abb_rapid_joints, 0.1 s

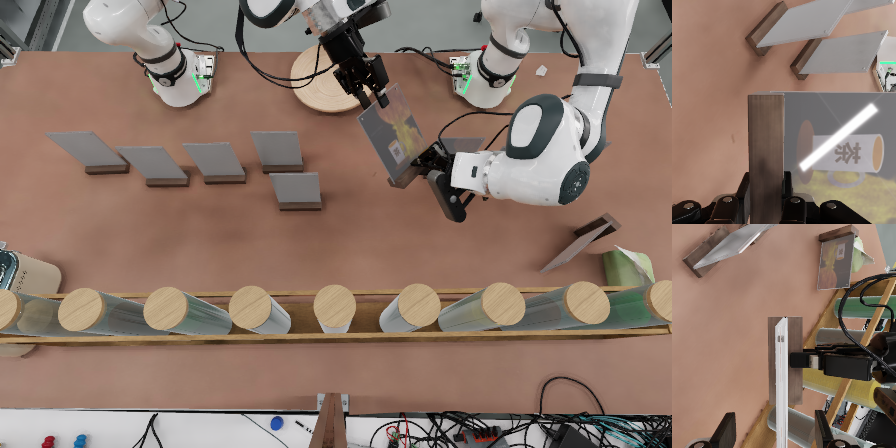R joints 56 2 5 -117 -34 160 -48, 353 100 398, 48 51 -71, 48 52 71, 59. L joints -13 13 -6 -107 -37 96 37, 444 212 289, -48 -51 -71, -49 -52 70, 24. Camera 874 19 1046, -35 0 -94, -1 100 0
T_ROB_R: MoveAbsJ [56.0,2.3,4.6,-116.7,-33.6,159.9,-48.5], vmax, fine, tool0;
T_ROB_R: g_MoveTo 58.6;
T_ROB_L: MoveAbsJ [-12.6,12.6,-6.3,-107.2,-37.2,96.0,37.1], vmax, fine, tool0;
T_ROB_L: g_MoveTo 24.0;

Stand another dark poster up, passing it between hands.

T_ROB_R: MoveAbsJ [55.9,4.6,4.5,-114.6,-34.3,160.7,-47.0], vmax, fine, tool0;
T_ROB_R: g_MoveTo 17.1;
T_ROB_L: MoveAbsJ [-12.6,12.7,-6.3,-106.9,-37.2,95.7,37.2], vmax, fine, tool0;
T_ROB_L: g_MoveTo 0.4;
